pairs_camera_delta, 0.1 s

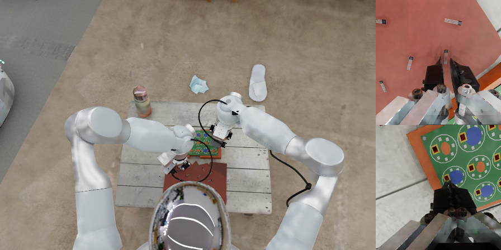R 125 73 1367, -8 44 90, -92 -38 10, 3. L -33 186 1344, 0 46 89, -67 -66 34, 10. Camera 1602, -1 -46 -89

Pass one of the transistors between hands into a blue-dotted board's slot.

R: position x=+0 y=+1 z=+2 rotation rx=+0.2 ry=+0.2 rz=-0.3 grip=-3 | L: rotation rx=+0.1 ry=+0.0 rz=+0.1 grip=-1
